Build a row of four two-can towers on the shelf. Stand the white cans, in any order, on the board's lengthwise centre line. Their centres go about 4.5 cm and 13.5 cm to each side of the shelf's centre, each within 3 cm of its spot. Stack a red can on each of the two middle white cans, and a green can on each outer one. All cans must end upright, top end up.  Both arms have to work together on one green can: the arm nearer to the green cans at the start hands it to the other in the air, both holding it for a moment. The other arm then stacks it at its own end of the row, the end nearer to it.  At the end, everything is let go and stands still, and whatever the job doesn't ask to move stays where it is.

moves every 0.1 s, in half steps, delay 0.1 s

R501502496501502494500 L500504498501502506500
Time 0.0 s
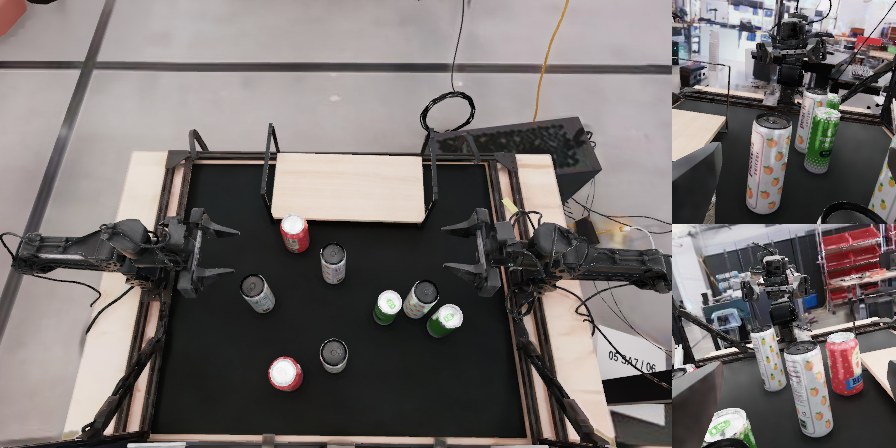C567 R555707326400496508507519598080 L450708324600503501501486401080

R500506492502506487500 L499506494502504512500
R500508488503508481500 L496510491504506520500
R502506487502510479500 L495512487505506526500
R501514475501514461500 L495518483507510537500
R504520465498520445500 L494522477509514547500
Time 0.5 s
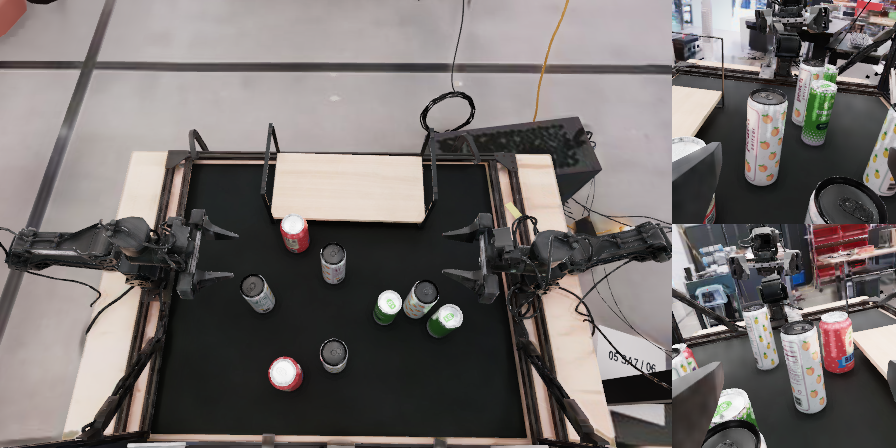C567 R555709322401511513515516598080 L449710322598519497499489401080

R506524456496524434500 L491528475513518557500
R507528450495524428500 L489532472513520561500
R506528446488522427500 L489528476514518554500
R506528448484522426500 L490526478513518548500
R506524454485516440500 L493520483511514537500
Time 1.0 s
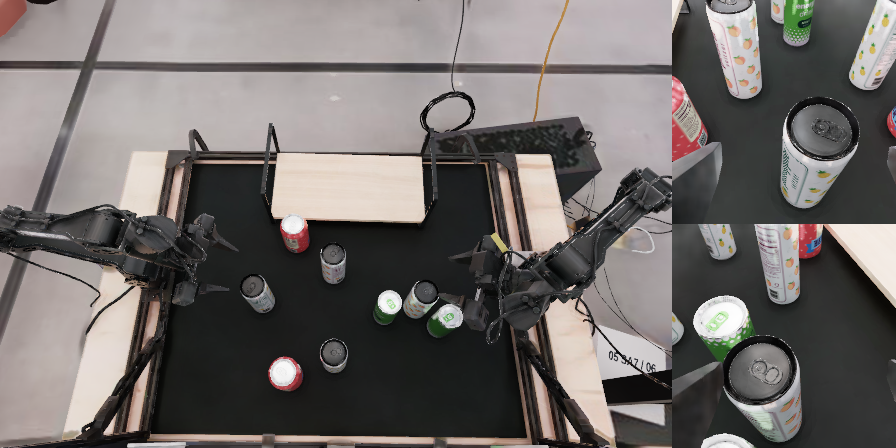C567 R557716311430565528540503592080 L446717316577562489488497401080

R506518464485512454500 L495514487507510527500
R503512475488508470500 L496508491506508519500
R503508481490508478500 L497508493505506515500
R502504489496504489500 L499504496501504508500
hold
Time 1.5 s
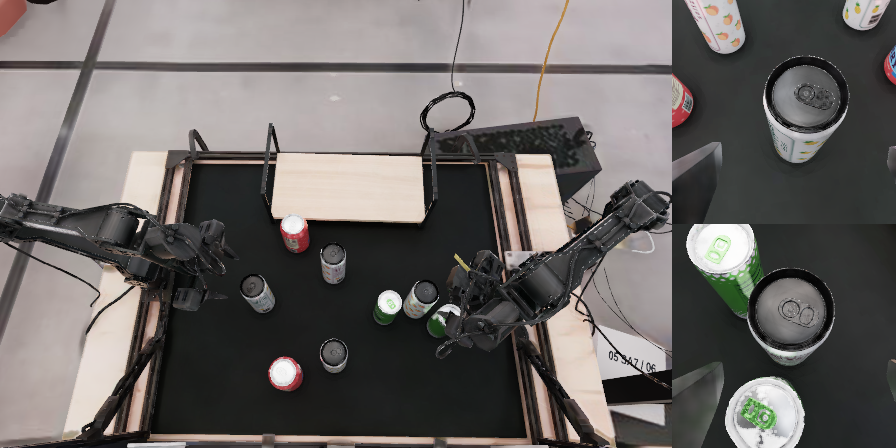C567 R558720304458587526548498587080 L445721314561578488481500402080

hold
hold
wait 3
R496504499 L504504497
R492510500 L507510495
R482520501500498500500 L519520492
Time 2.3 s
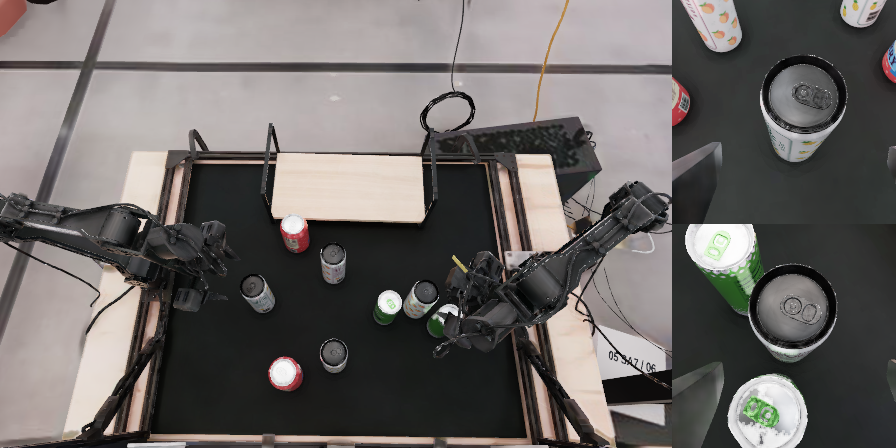C567 R558721304458587526549498587080 L445721313560579487480499402080

R476530504 L527530493500502500500
R469540510 L535542491
R466548516 L541548492
R470544516 L539544491500498500500
R474538513 L535536493
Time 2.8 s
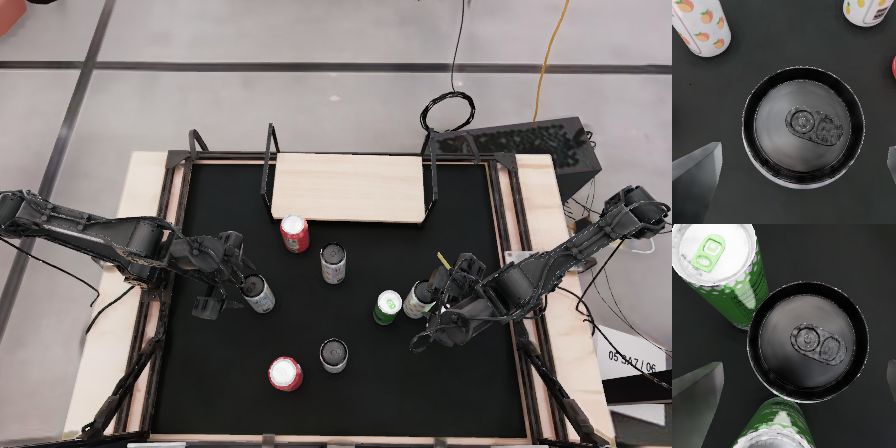C567 R551730306458587525548498588080 L453731311560579486479499402080

R483526507 L522524496
R489516506 L514516499
R496506503500502500461 L506508499500500500462
R498504502500502500461 L502504500500500500462
R500502500500500500473 L500500500502500500474
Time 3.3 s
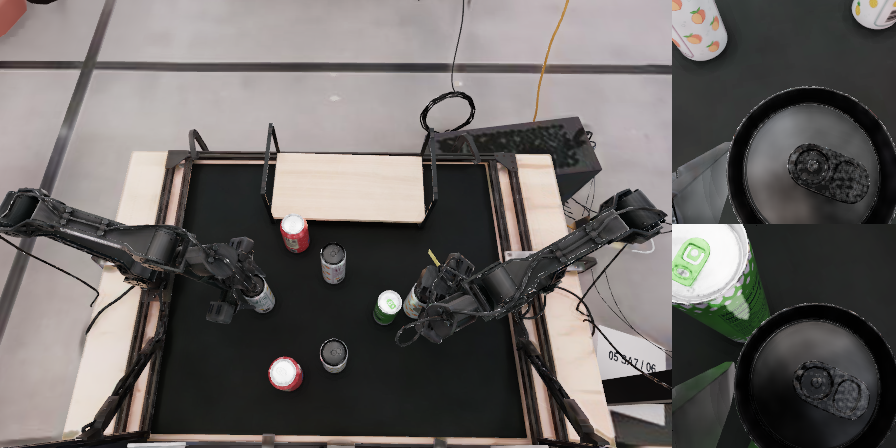C567 R548735308459588525548498587063 L457735310560579487480499402062

R500500500500500500485 L500500500500500500485
R500500500500500500484 L500500500500500500485
R500500500500500500484 L500500502500500500485
hold
hold
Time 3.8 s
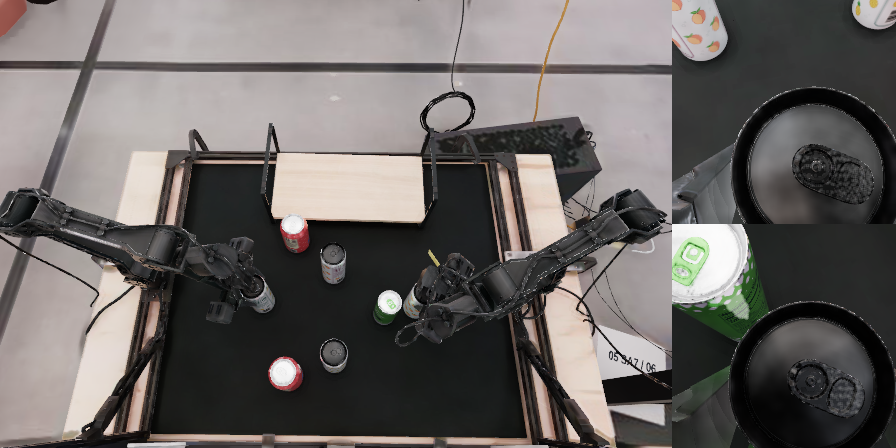C567 R548735308459588525549498587057 L457735310560579487480499402057

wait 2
R500490500 L500484500
R500478500500500502490 L500468498500500498490
R494462513 L500432500
R489452527 L502408502
R480450557500506502490 L507384515500494498490
R472452579500512502490 L513374528500488498490
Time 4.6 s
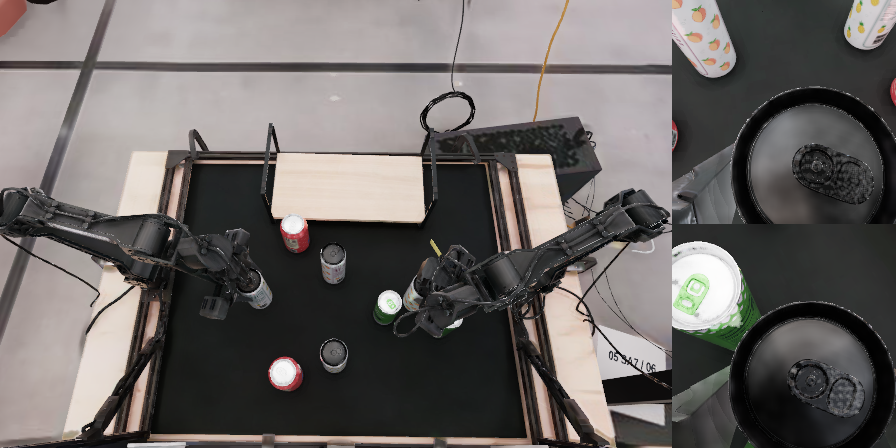C567 R547728312459588526549498587057 L457722311560579488481499402057

R466458598500514502490 L526386550500480498490
R465462604500514500490 L535404565500474498490
R463466609500512500490 L547426589500466498490
R461468609500510502490 L554440604500462500490
R461472609500506502490 L564462622500460500490
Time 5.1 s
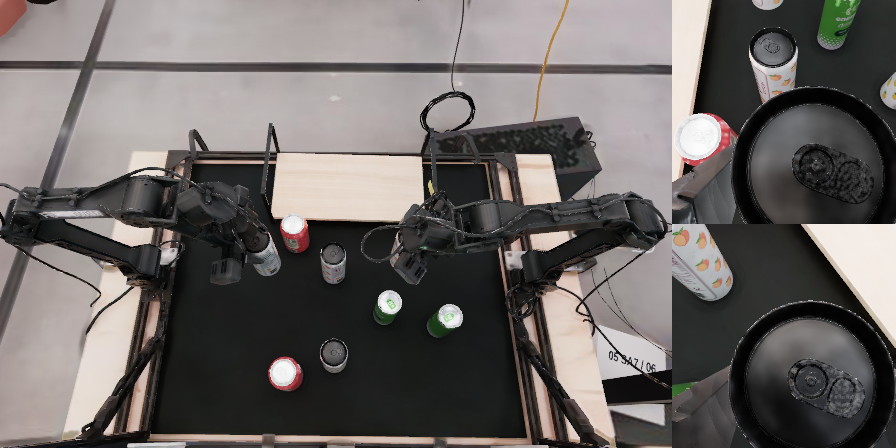C567 R538719336462588530559498581057 L466698327562579501503499400057

R461472609500504502490 L569474628502462498490
R461472607 L570488633502464498490
R461472607 L571488631502468498490
R459476609 L571494631500472498490
R460478611500498502490 L571500631500474498490
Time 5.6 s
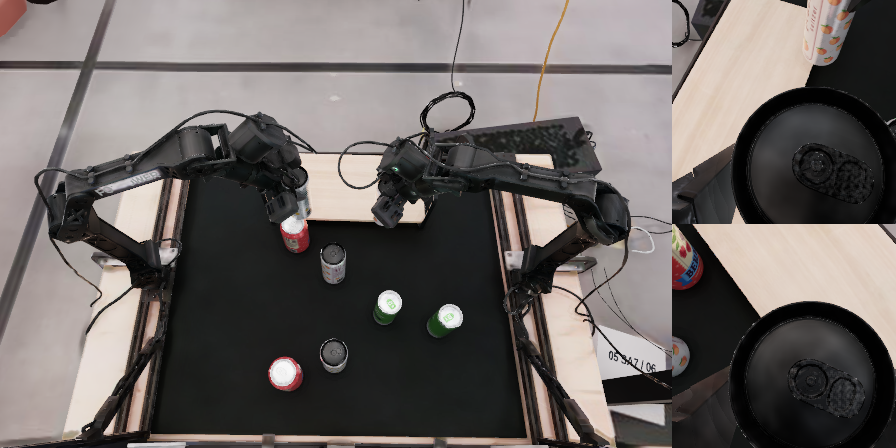C567 R528713363463588530561499579057 L484695359558579520534499406057

R465490604502494502490 L566520624502478498490
R467498596502494502490 L563536616502482498490
R472514570500494502490 L549564588500488498490
R479524553500494502490 L537584566500490498490
R489536527 L520590533
